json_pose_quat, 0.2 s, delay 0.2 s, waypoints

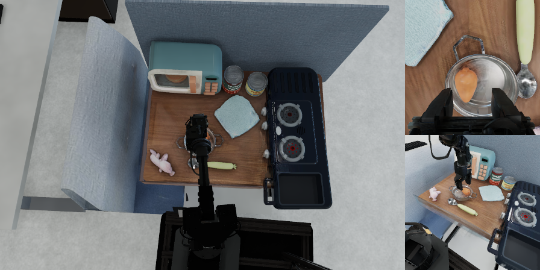R 298 51 66, 9 -1 -100, -99 12 -9, 48. Camera 55 18 959, 27 3 -96, 11 -99 0
{"arm": {"position": [0.298, 0.051, 0.066], "rotation": [0.030, -0.662, 0.748, -0.034], "gripper": 0.048}}

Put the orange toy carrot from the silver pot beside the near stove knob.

{"arm": {"position": [0.300, 0.048, 0.045], "rotation": [0.031, -0.664, 0.747, -0.036], "gripper": 0.047}}
